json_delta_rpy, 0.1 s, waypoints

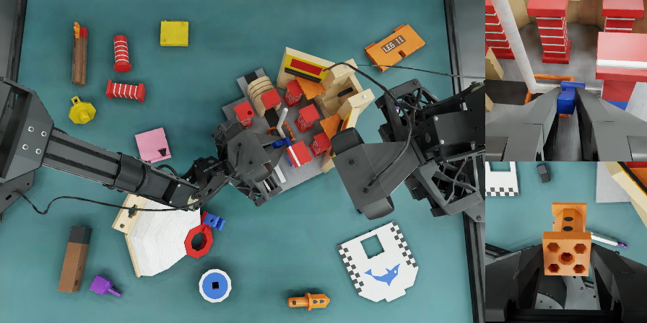R -41 -209 244, 1 -1 -100, 92 40 0, 33. L 32 -70 41, 50 -75 -43, -84 -54 -5, 9. Camera -158 14 784, 21 -3 -98, 0 -100 3

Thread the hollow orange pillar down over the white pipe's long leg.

{"right": {"position": {"x": -0.2, "y": -0.1, "z": 0.1}, "rotation": {"roll": 0.0, "pitch": -0.1, "yaw": 0.0}, "grip": 0.00}, "left": {"position": {"x": -13.3, "y": -5.8, "z": 0.7}, "rotation": {"roll": -0.3, "pitch": 0.2, "yaw": 0.6}, "grip": 0.00}}
